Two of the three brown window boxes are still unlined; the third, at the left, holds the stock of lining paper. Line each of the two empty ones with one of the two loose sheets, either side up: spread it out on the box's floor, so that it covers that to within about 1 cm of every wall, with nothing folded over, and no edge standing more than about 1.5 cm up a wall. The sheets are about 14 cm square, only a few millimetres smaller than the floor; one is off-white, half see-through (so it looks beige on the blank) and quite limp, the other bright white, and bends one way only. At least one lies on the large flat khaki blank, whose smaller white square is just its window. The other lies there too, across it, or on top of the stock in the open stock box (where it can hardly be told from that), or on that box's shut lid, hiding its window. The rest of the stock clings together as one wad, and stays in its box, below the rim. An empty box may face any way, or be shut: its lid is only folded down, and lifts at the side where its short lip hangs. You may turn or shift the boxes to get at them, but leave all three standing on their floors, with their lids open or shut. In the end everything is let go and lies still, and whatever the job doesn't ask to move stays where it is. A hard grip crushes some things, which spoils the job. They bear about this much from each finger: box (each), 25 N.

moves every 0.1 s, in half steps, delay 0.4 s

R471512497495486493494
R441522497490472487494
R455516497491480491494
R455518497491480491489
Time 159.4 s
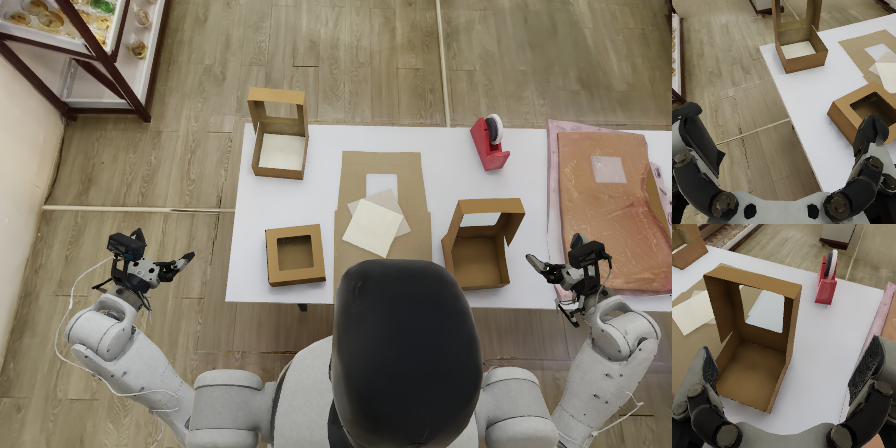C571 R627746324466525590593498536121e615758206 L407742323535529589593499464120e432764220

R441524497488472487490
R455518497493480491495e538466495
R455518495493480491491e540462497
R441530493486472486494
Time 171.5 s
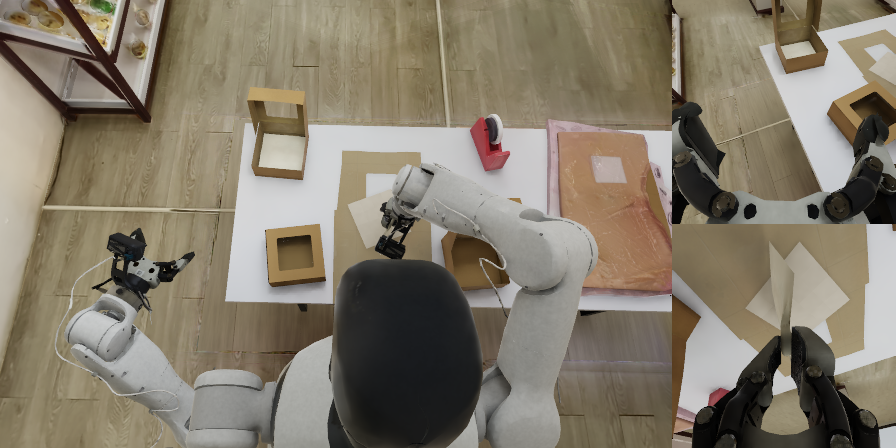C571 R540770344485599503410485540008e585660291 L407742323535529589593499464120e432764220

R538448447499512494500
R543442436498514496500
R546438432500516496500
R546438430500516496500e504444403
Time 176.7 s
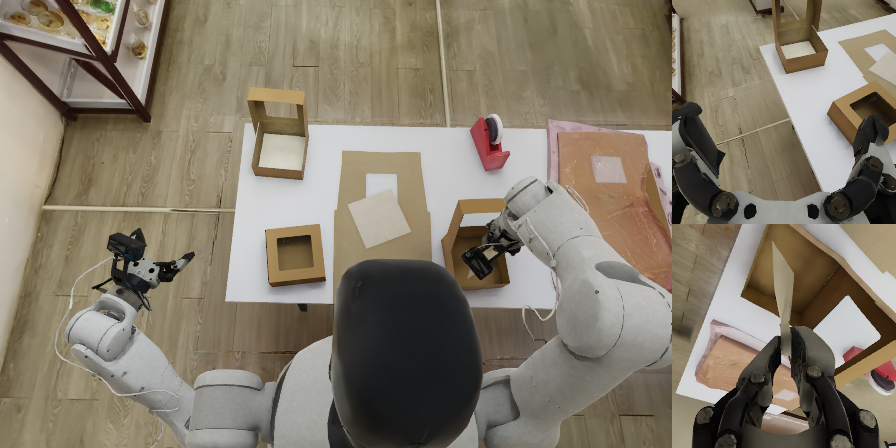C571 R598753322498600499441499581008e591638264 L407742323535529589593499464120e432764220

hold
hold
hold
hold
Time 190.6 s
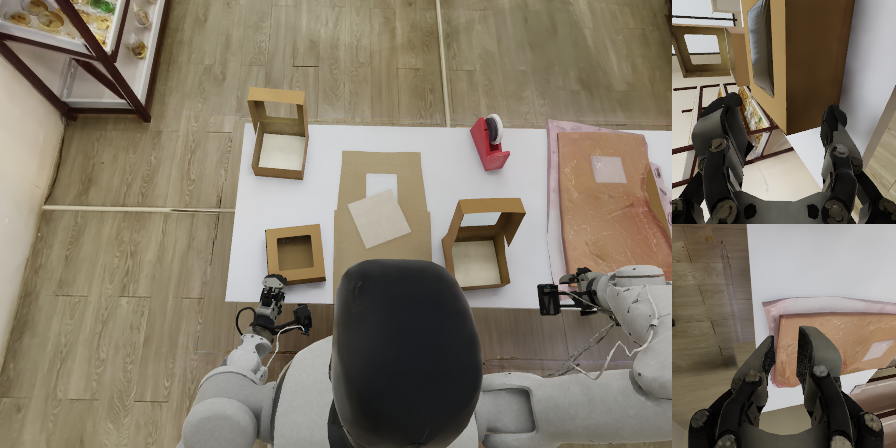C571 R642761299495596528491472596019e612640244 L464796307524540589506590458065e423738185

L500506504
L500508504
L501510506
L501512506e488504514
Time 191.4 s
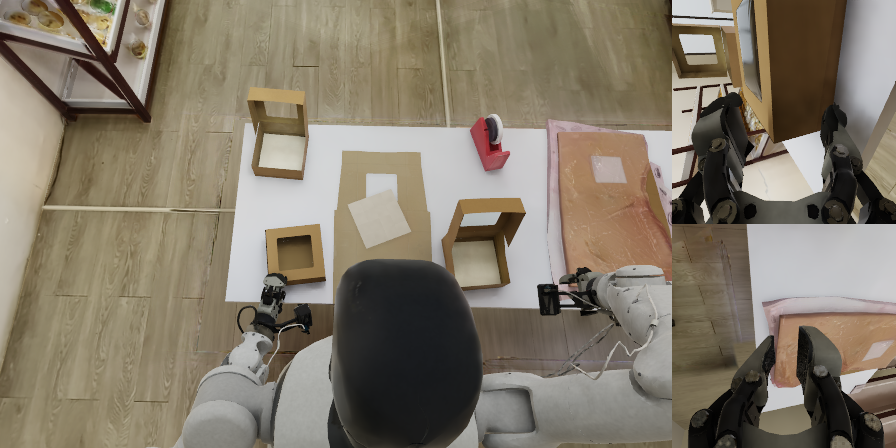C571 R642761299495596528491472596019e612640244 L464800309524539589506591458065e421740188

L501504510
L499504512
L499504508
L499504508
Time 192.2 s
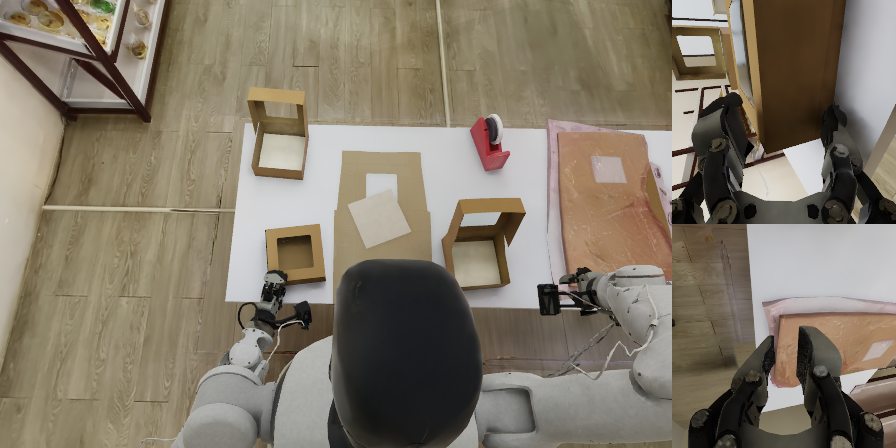C571 R642761299495596528491472596019e612640244 L464803312524539589505591459065e420743192

L499508504
L500508502
L500508502
L500500500
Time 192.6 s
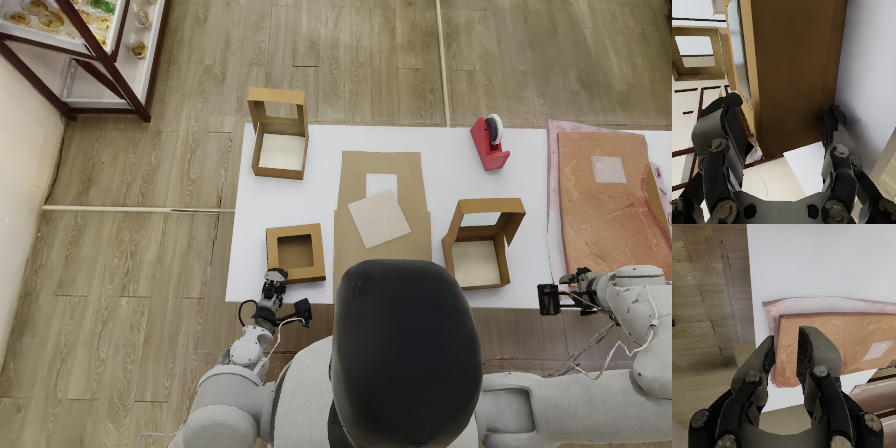C571 R642761299495596528491472596019e612640244 L464803314524539589505591459065e419744194

L500500500
hold
hold
L500498500500500500494
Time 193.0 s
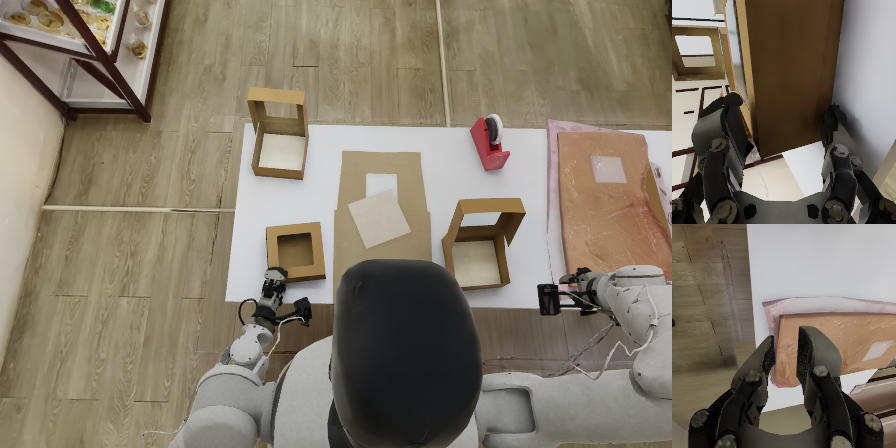C571 R642761299495596528491472596019e612640244 L464804315524538589505591460065e419744194

L500496500500500500494
L500496500500500500488
L500496498500500500490
L498498498500500500488
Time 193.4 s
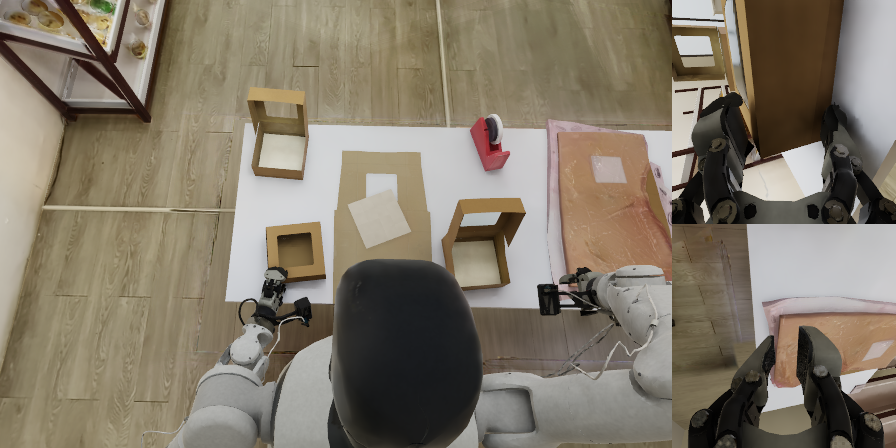C571 R642761299495596528491472596019e612640244 L464804315524538589505591459064e419744194

L498498498500500500488
L500498498500500500494
L500498500500500500494
L500498500500500500494
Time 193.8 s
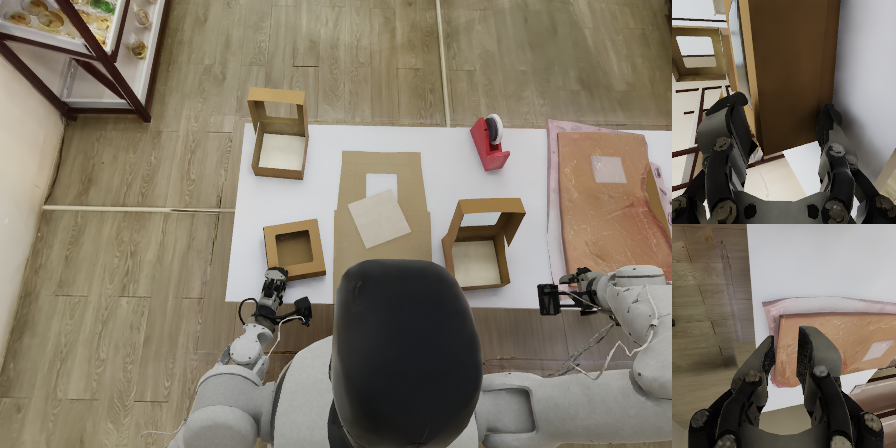C571 R642761299495596528491472596019e612640244 L464803315525538589505591460057e419744194

L500498500500500500504
hold
hold
L494486513499498510500
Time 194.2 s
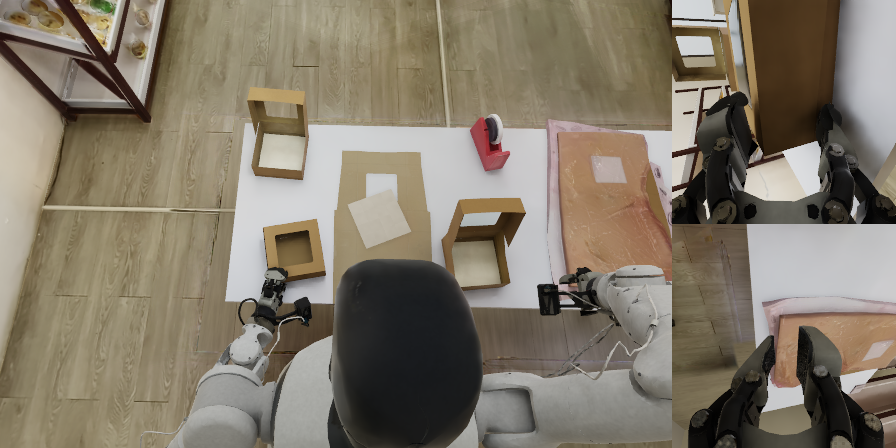C571 R642761299495596528491472596019e612640244 L464803315525538589505591459057e419744194

L487474526497496523500
L488464536497496525500
L491460537499496524500
L492460537499498524500e483514538
L496462537497498525500e480514547
L501474524500500514500
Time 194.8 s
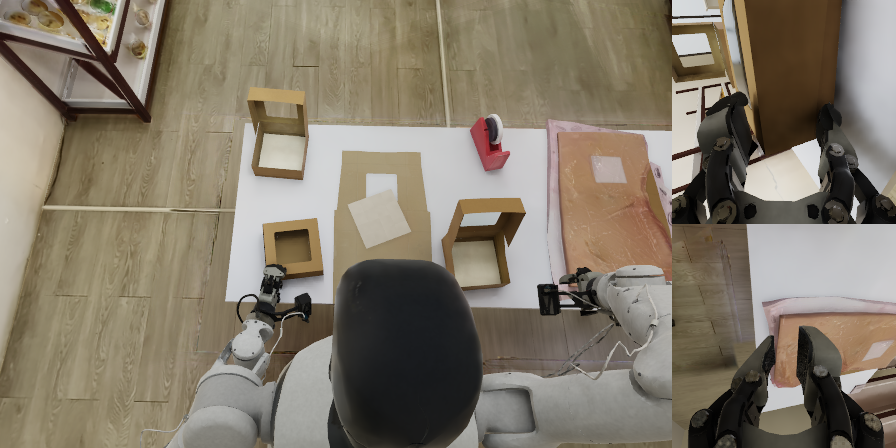C571 R642761299495596528491472596019e612640244 L462801317518544588496590456057e418745196

L507484511
L502498502
L502498502
L502498502
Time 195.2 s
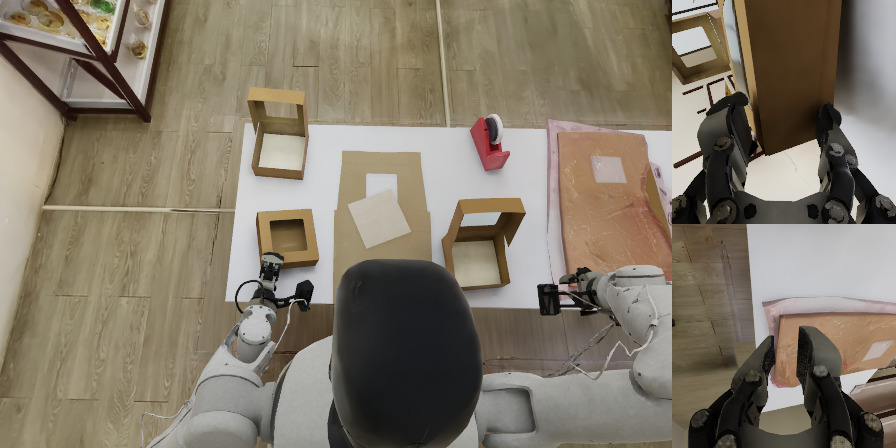C571 R642761299495596528491472596019e612640244 L459795323508548587482587453056e416747202

L502498504
L502498502
hold
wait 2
L500504500498500498507
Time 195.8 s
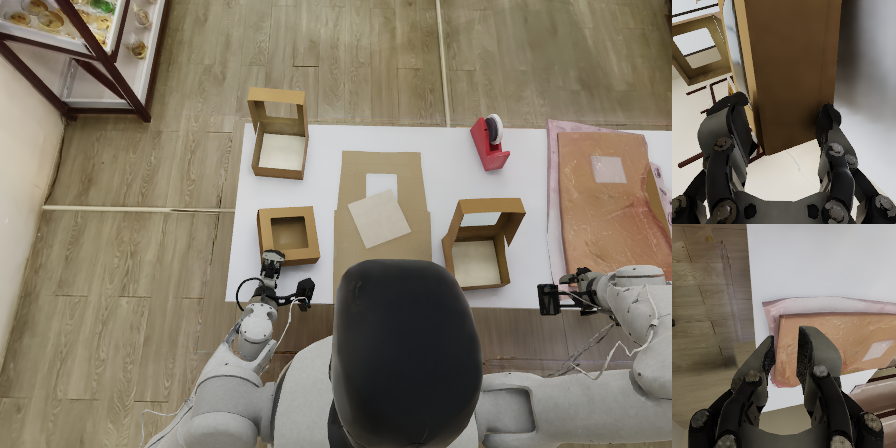C571 R642761299495596528491472596019e612640244 L460794324508548587481587454056e416748203

L500506500
L498508500
L498508502
L500506502e486496514
L500506502e484496514
L496504500
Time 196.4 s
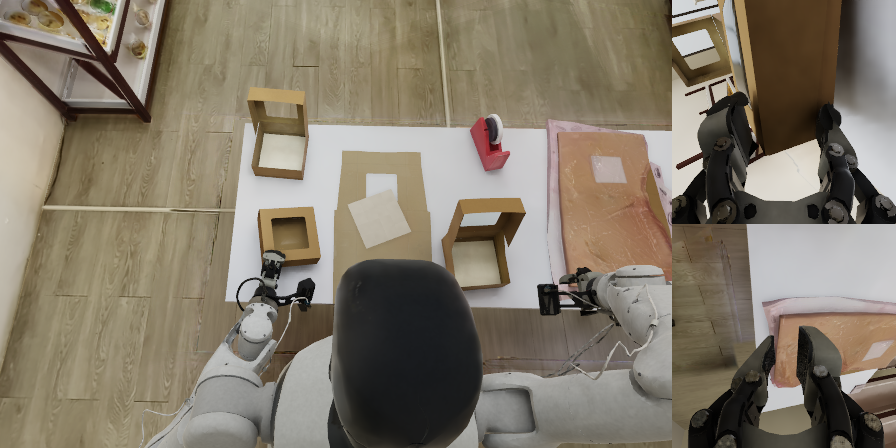C571 R642761299495596528491472596019e612640244 L460794324508548587482587454056e416748203

L490502497
L488500497
L488502497
L488500497
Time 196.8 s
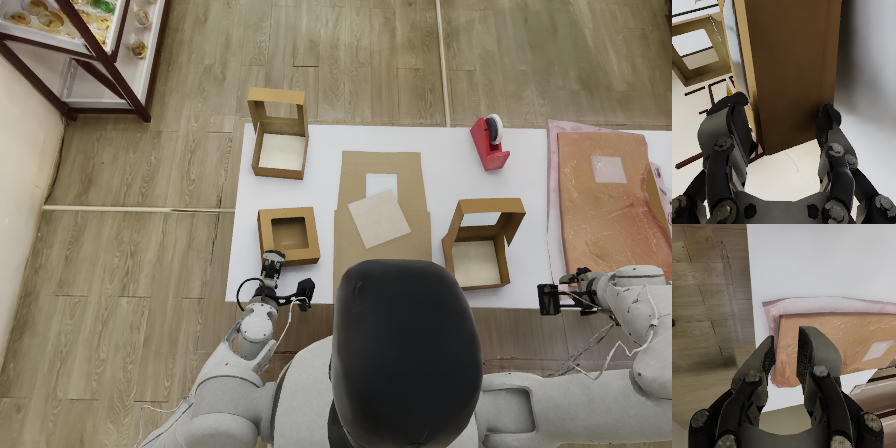C571 R642761299495596528491472596019e612640244 L460795324508548587482587454056e414747205

L488500497
L492502497
L498502498
hold
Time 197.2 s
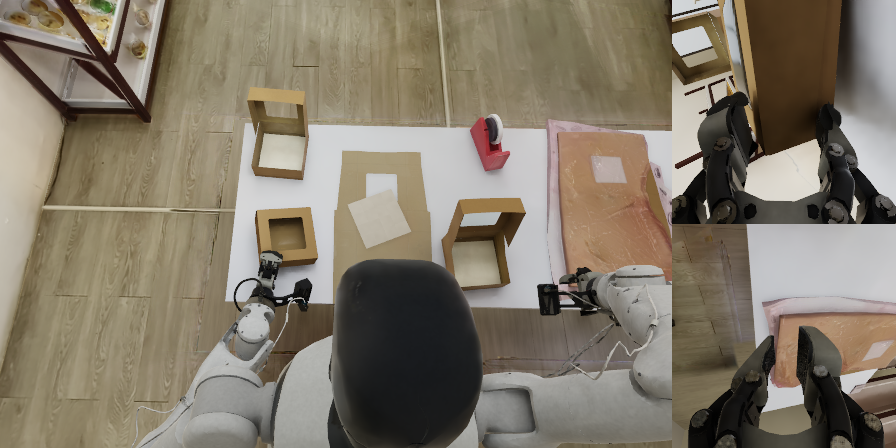C571 R642761299495596528491472596019e612640244 L458795324508548587482587454056e413746204

hold
L497490510495498511500
L497478523495496521500
L504466534498496520500
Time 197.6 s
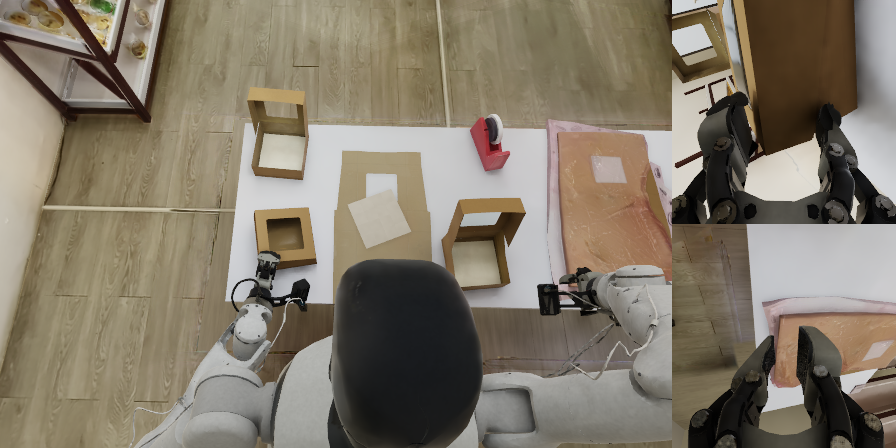C571 R642761299495596528491472596019e612640244 L457795324508548587482587454056e412746204

L506468534498496520500
L506466535497496523500
L508468535496496521500e506526562
L510468535496496521500e502524568
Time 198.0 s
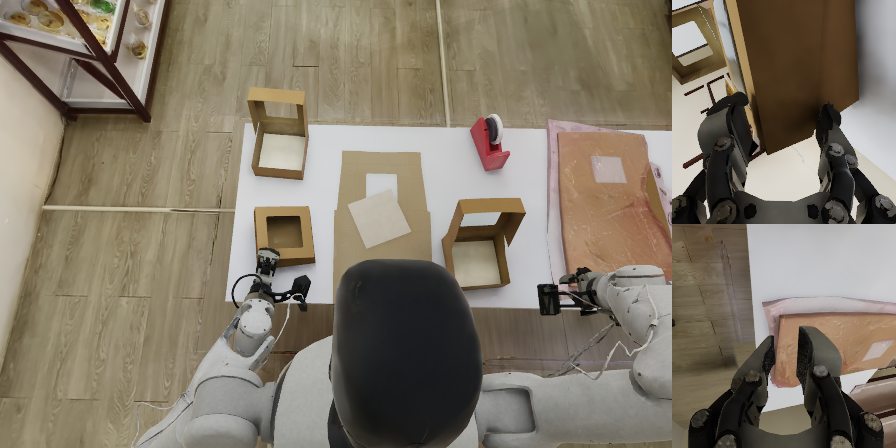C571 R642761299495596528491472596019e612640244 L455793326501552586474583450056e413748207

L510468535497498523506
L513470537496498521500
L511472537495496523500
L511472537495496523500e449466643
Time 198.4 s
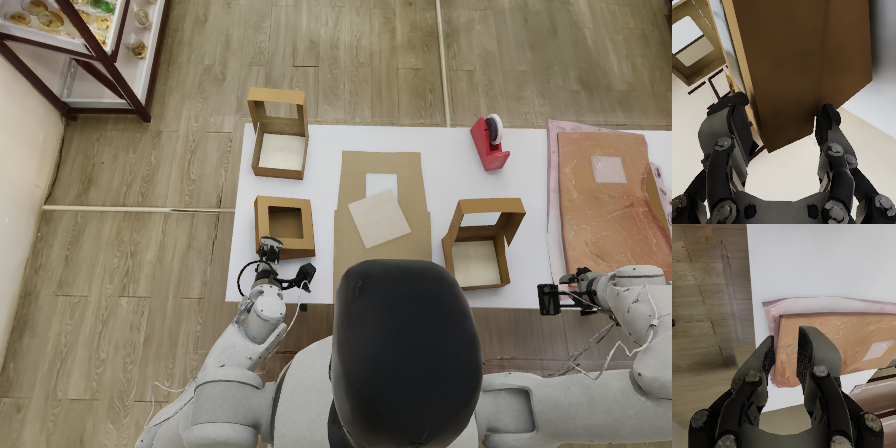C571 R642761299495596528491472596019e612640244 L456788332489554583463576446055e416754217

L509468543495498529500e458454648
L510464547497498529506
L514466545497500527500
L508476529500500516500
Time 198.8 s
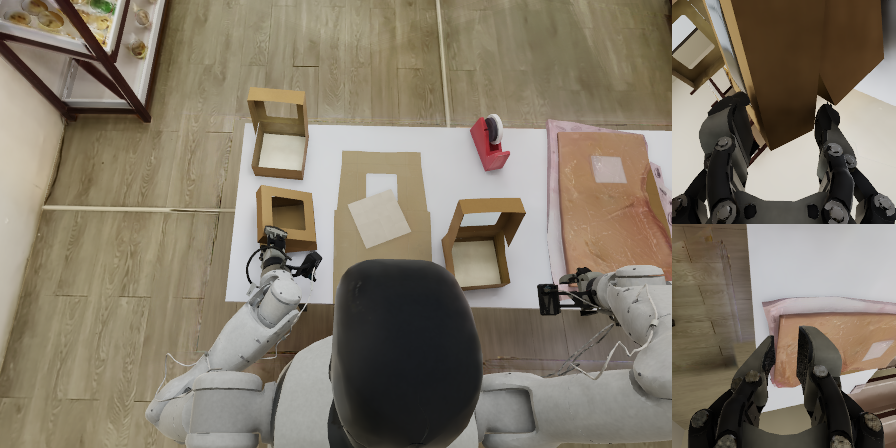C571 R642761299495596528491472596019e612640244 L458783338478556580455567441053e417756233

L501490512501498506506
hold
hold
L500498500498496502507
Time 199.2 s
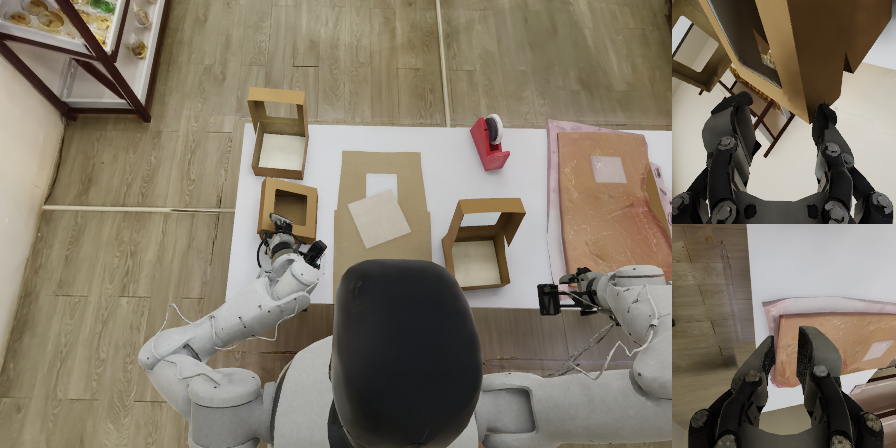C571 R642761299495596528491472596019e612640244 L460778346469553578445557439050e413749256

hold
hold
hold
hold
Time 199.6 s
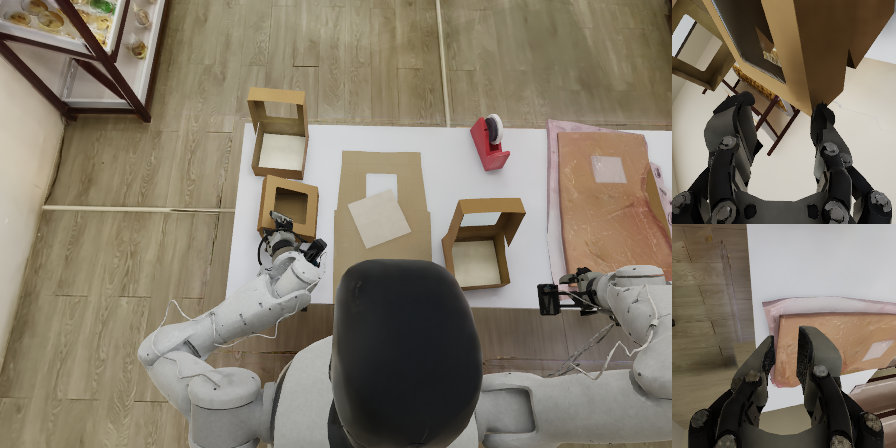C571 R642761299495596528491472596019e612640244 L460778347468553579444556440046e412748258

hold
hold
hold
hold
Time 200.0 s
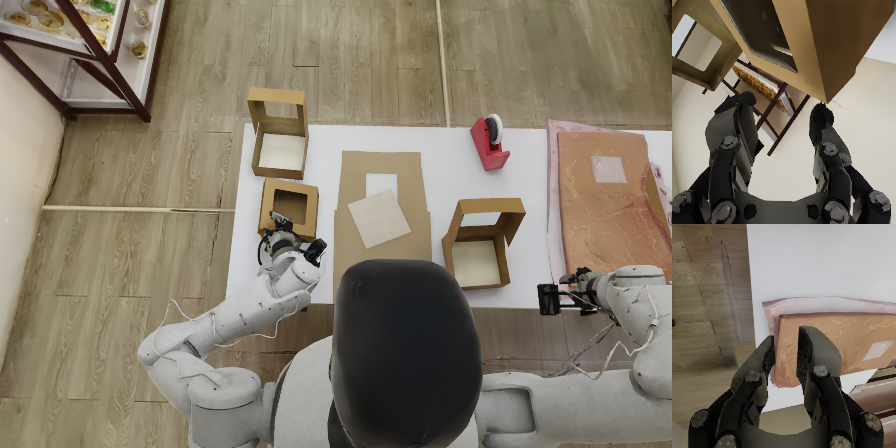C571 R642761299495596528491472596019e612640244 L460778347468553579444556440045e412748258

hold
L524508517497494488504
L547516535493488477500
L545510535495490478504
